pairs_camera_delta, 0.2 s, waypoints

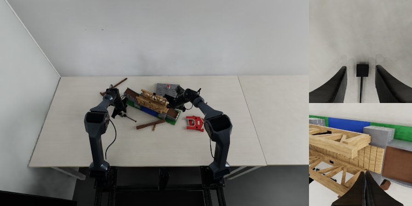R 90 20 1117, -47 28 84, 79 57 25, 0. L -216 70 1183, 10 58 81, 48 -74 47, 35. Camera 1070, -1 -53 -85

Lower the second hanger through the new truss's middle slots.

L: position x=+3 y=+7 z=+9 rotation rx=+0.6 ry=+0.4 rz=+1.0 grip=-1
